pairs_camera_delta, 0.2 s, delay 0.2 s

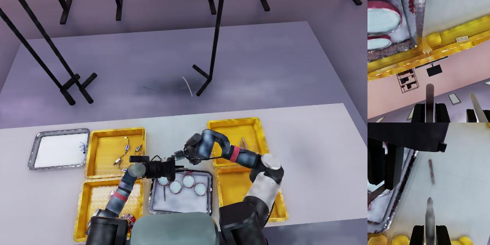R 31 168 1143, -26 31 91, -30 -93 23, 10. L -8 246 1154, 90 6 42, -1 -98 17, 7. Camera 1274, -1 -49 -87

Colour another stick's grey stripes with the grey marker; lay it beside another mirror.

R: position x=+8 y=+0 z=+2 rotation rx=-0.1 ry=+1.1 rz=+0.7 grip=-10 | L: position x=+8 y=+35 z=+17 rotation rx=+9.1 ry=-8.3 rz=+12.1 grip=-7
